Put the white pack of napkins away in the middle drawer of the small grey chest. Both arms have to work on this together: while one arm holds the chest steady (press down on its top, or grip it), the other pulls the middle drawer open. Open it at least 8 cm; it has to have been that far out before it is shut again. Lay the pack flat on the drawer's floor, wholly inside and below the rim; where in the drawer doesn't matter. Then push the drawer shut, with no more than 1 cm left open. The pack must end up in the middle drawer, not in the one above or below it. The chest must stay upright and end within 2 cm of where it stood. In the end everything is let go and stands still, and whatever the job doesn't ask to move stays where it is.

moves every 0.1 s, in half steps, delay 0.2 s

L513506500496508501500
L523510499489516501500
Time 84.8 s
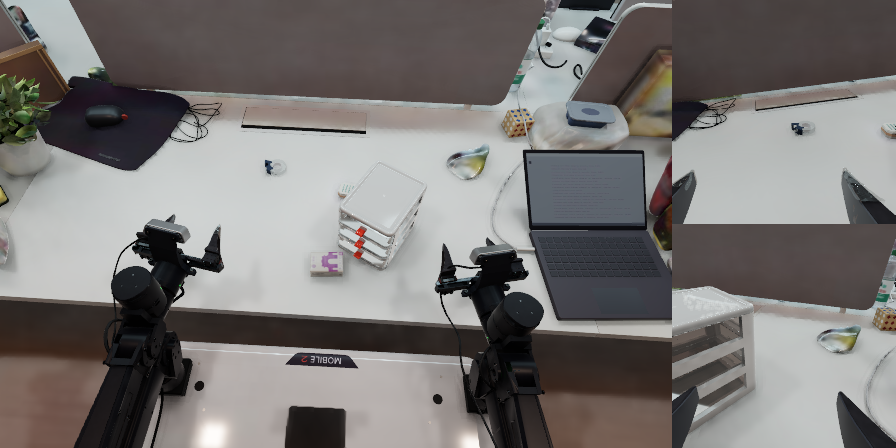C556 R568670353483507598599496517088 L433666361521503598598504479087

L540514498484526504500
L547512495484532506500
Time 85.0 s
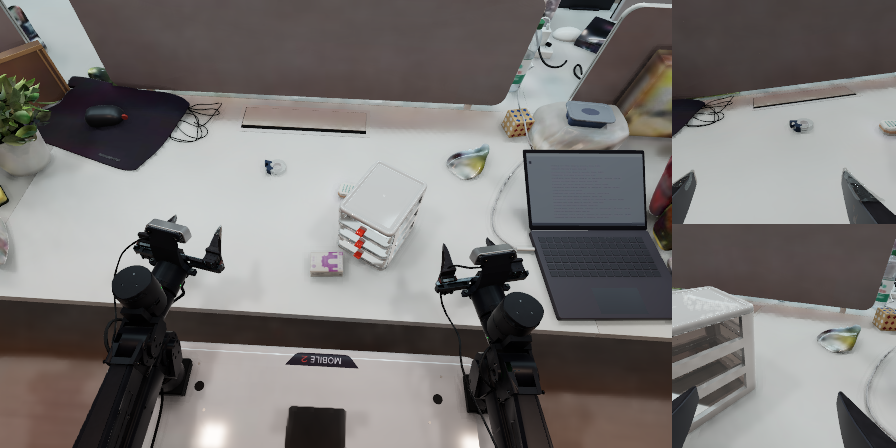C556 R568670353483507598599496517088 L435668361525507597597503475087

L552516495483534507500
L554516495483536507500
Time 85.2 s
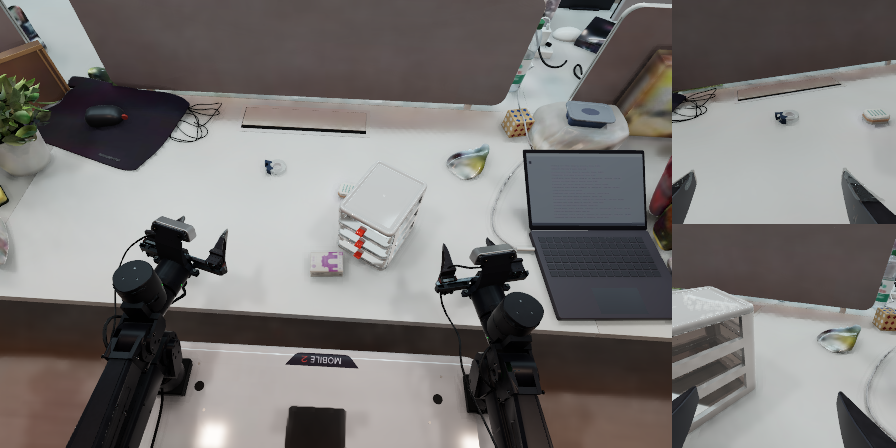C556 R568670353483507598599496517088 L439670361534513593594502466087

L552516495483536509500
L554512495484536510500
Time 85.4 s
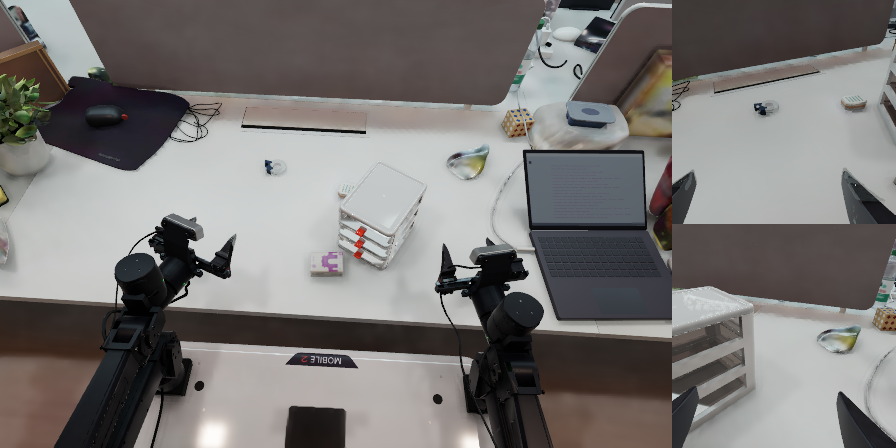C556 R568670353483507598599496517088 L443672360543520588590501456087

L554510495486536512500
L552514495486534512500
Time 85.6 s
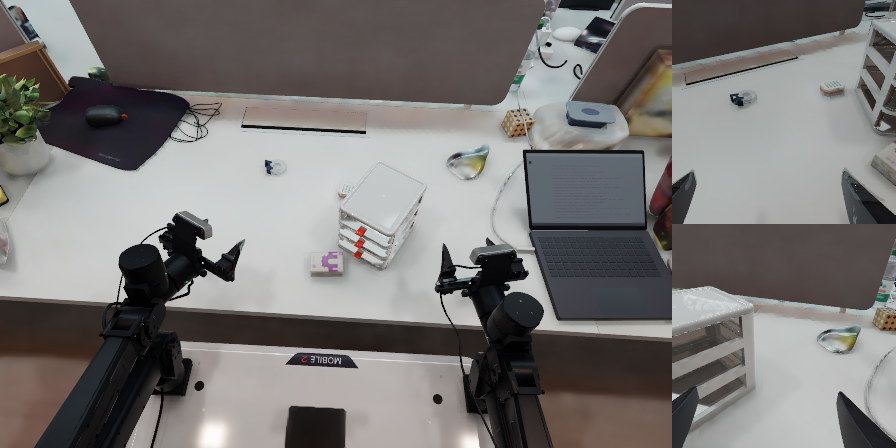C556 R568670353483507598599496517088 L447674360550526583586500448087

L550516494486534512500
L550518494485534514500
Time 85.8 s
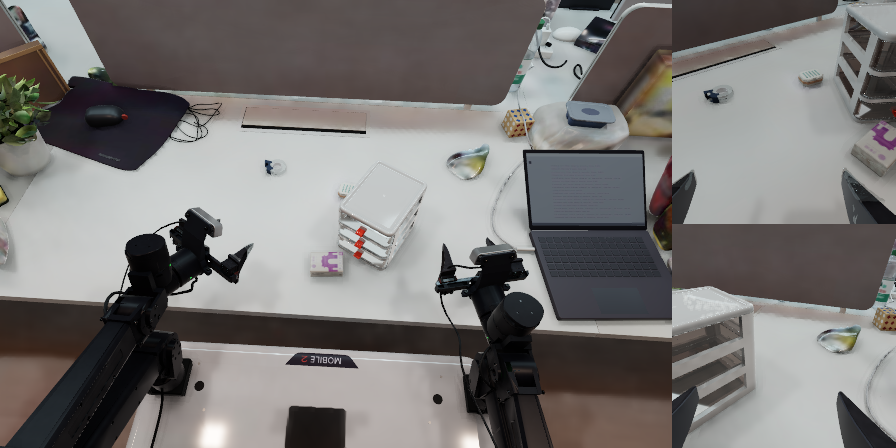C556 R568670353483507598599496517088 L453676359559534573578500437087

L550516492487536515500
L550516492489536516500
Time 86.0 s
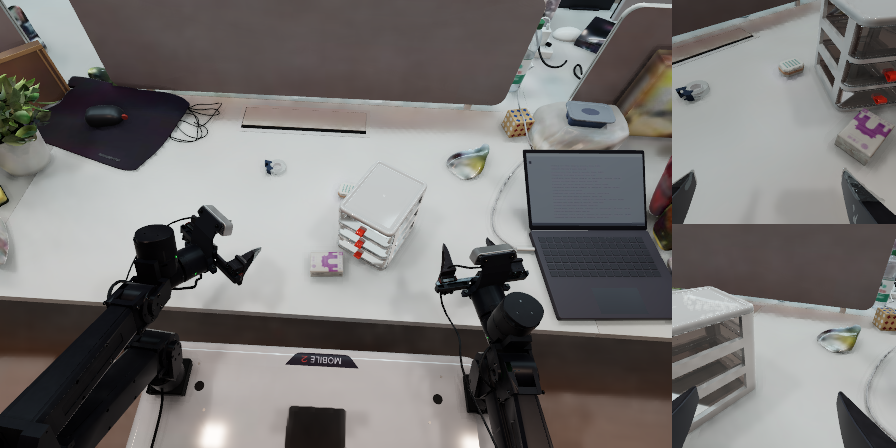C556 R568670353483507598599496517088 L456677359563539567573500431087

L550518492489536516495
L550518492489536516495
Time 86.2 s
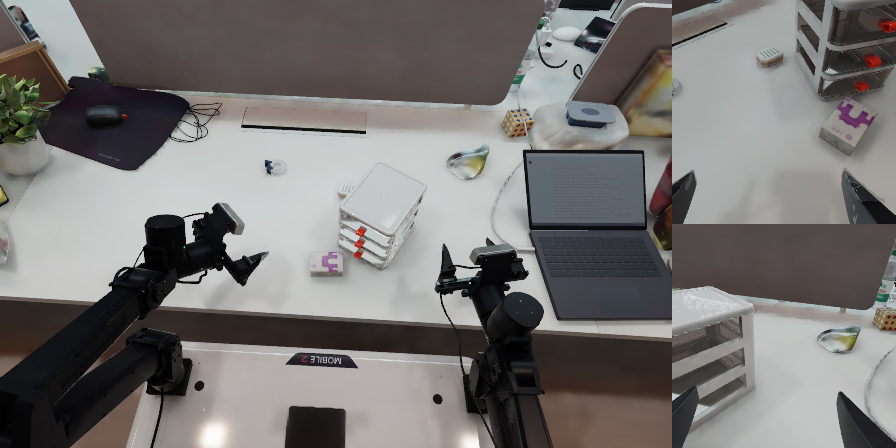C556 R568670353483507598599496517088 L462680358569547555563499422087

L548518492488536517500
L549518490490536518500
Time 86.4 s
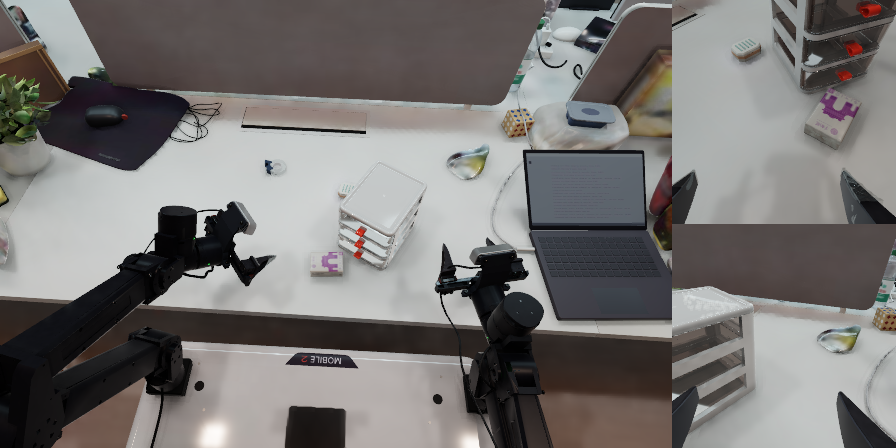C556 R568670353483507598599496517088 L465681358571551548556499417085

L549518490490536518500
L547520489492534519500
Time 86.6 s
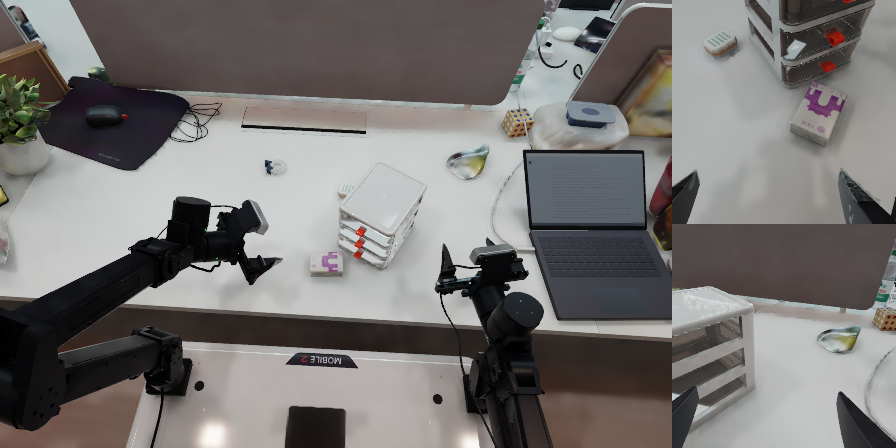C556 R568670353483507598599496517088 L470683358573557538547499412083

L545520490492534519500
L540518491494532519500
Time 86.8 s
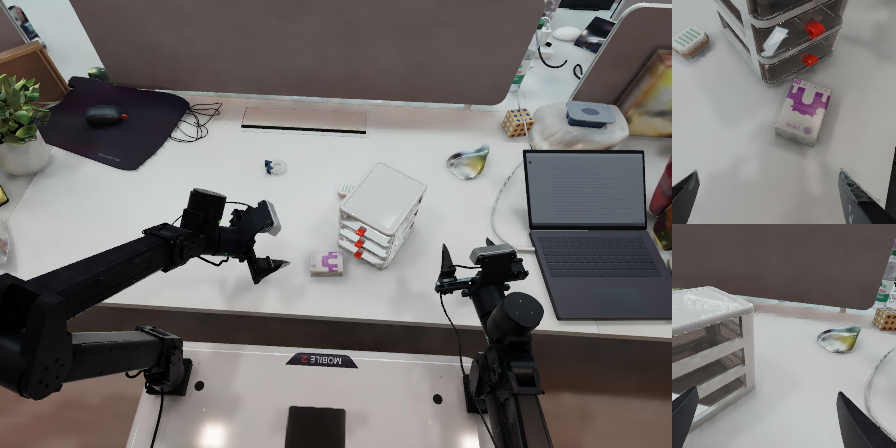C556 R568670353483507598599496517088 L475685357573562527537498407083

L525512493496522513500
L521510494498518512500
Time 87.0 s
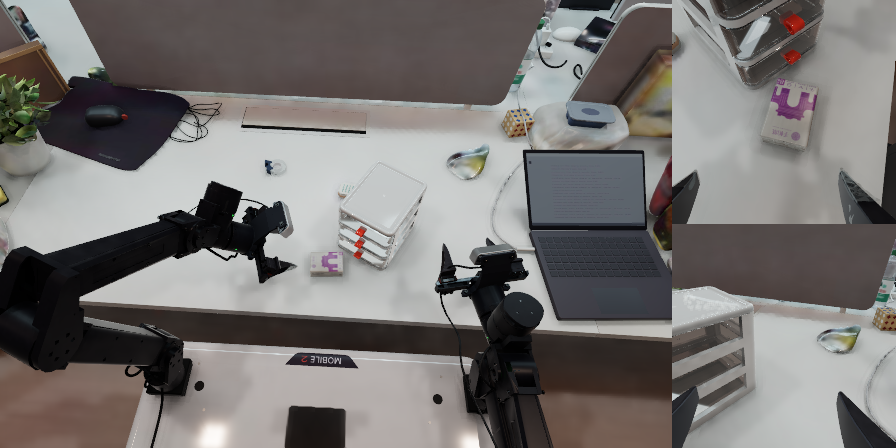C556 R568670353483507598599496517088 L480687357571568516524497403083

L521510494498516512500
L521510494498516512500
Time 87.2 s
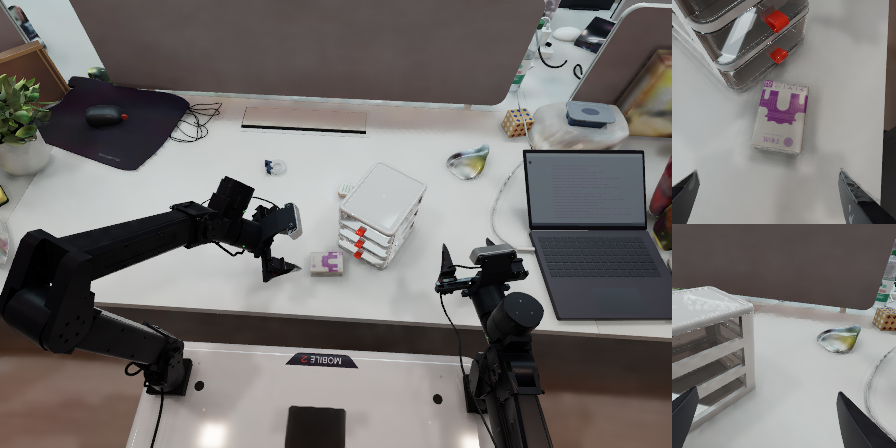C556 R568670353483507598599496517088 L481688357570570513520498402083

L514508494497514510500
L510506495498510506500
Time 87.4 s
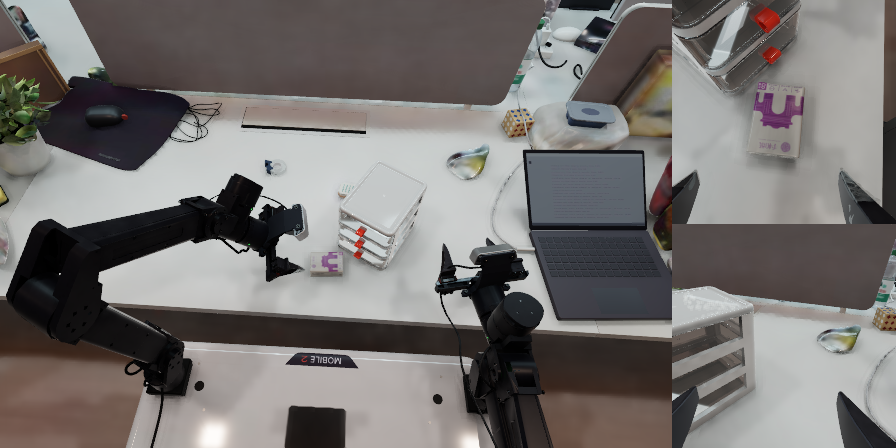C556 R568670353483507598599496517088 L484689356567574508514498401083

L510504495498510506500
L512504495498510506500
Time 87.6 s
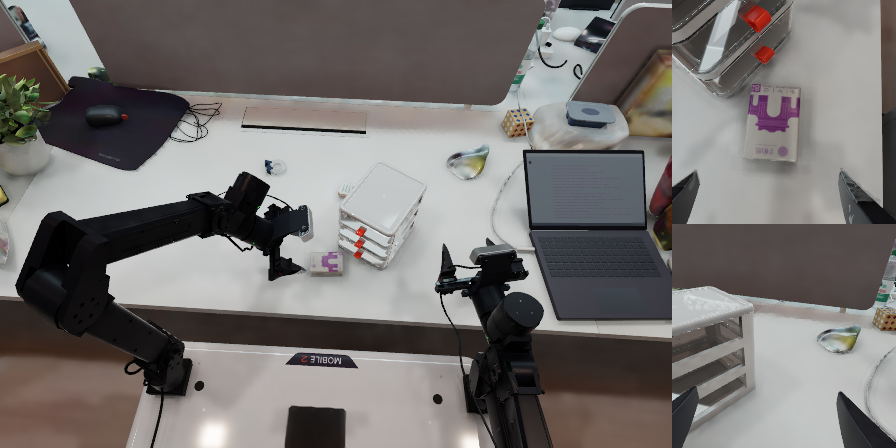C556 R568670353483507598599496517088 L485690356566575506512498401083

L512504495498510506500
L510504495498510506500
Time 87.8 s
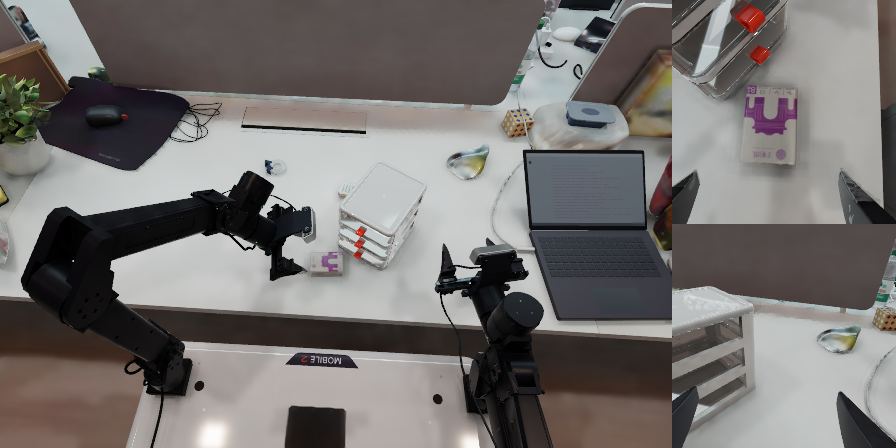C556 R568670353483507598599496517088 L486690356565576503508498400083

L506502495499506504500
L501500496
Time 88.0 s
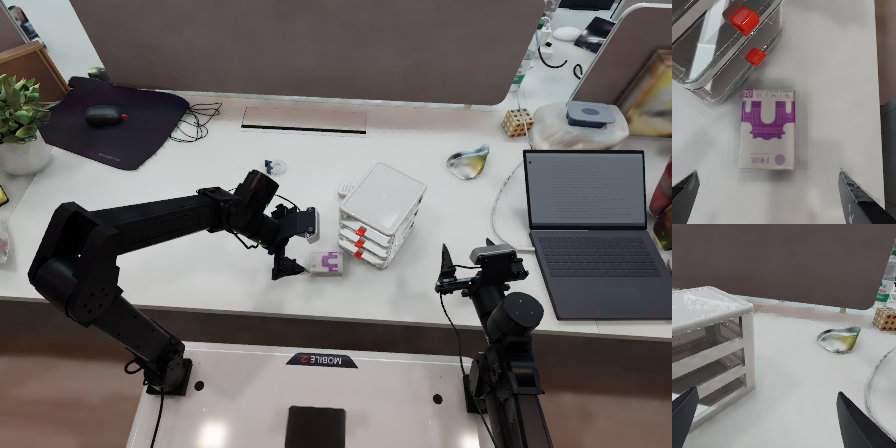C556 R568670353483507598599496517088 L488691356563577501505498400083

L499498496
L499498496
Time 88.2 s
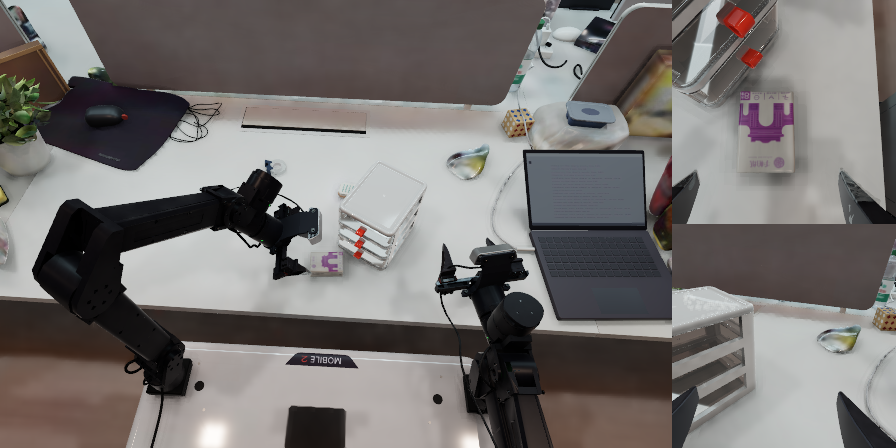C556 R568670353483507598599496517088 L488691356563578501504498400083

L499498498
L499498498
hold
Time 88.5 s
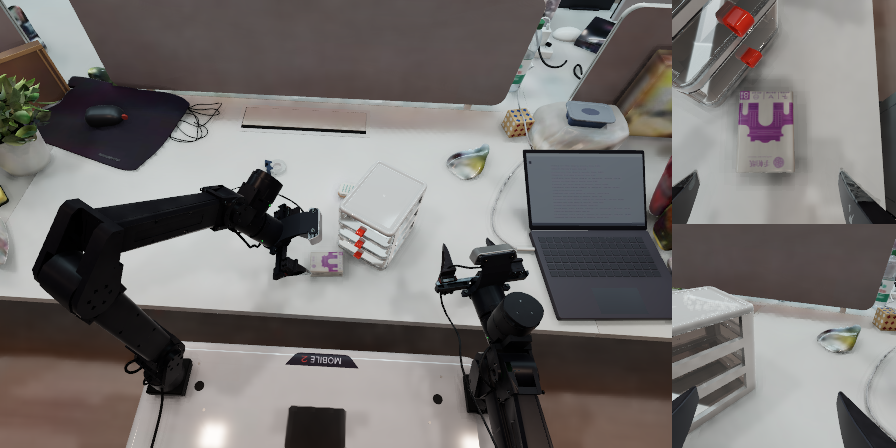C556 R568670353483507598599496517088 L488691356563578501504497400083

hold
hold
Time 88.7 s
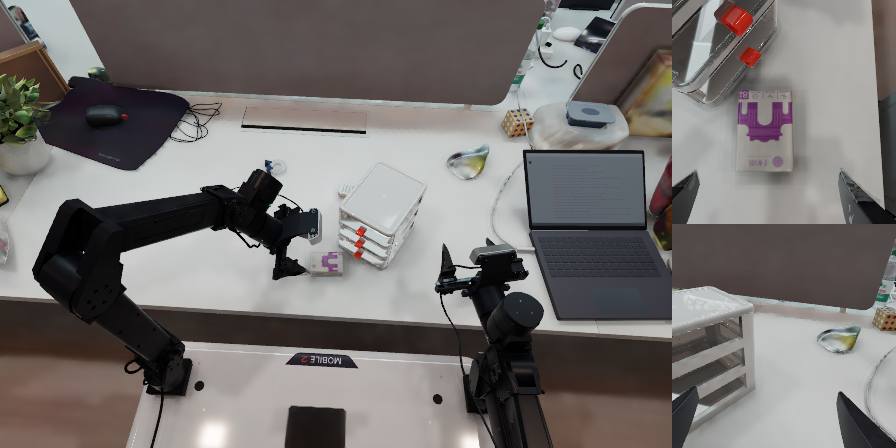C556 R568670353483507598599496517088 L488691356563578500504497400083

hold
L515516505
